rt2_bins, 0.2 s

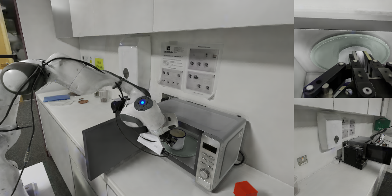R 655 -342 103, 60 7 -80, -9 100 2, 14. Camera 97 -785 576, 63 71 -31, 75 -66 2

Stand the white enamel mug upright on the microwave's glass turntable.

0 128 128 128 128 127 128 115
